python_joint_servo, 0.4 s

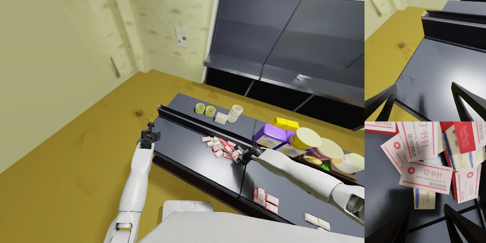R joints -22 -56 65 78 -39 -39 14, 452 -388 47, 14 9 -99, 64 -77 2, 54. L joints -4 8 0 -88 0 32 0, 605 295 177, 79 7 -61, -2 -99 -14, 89. Torso joints -76. Base. Camera 158 60 955, 58 1 -82, 2 -100 0
right.servo_j([-0.385, -0.974, 1.130, 1.353, -0.685, -0.678, 0.250])
right.gripper.move(0.054)
left.servo_j([-0.077, 0.142, 0.001, -1.539, -0.004, 0.557, 0.007])
left.gripper.move(0.089)
torso.move(-0.076)
base.move(0.000, 0.000, 0.000)

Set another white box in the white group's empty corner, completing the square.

right.servo_j([-0.390, -0.932, 1.144, 1.291, -0.669, -0.651, 0.260])
base.move(0.000, 0.000, 0.001)
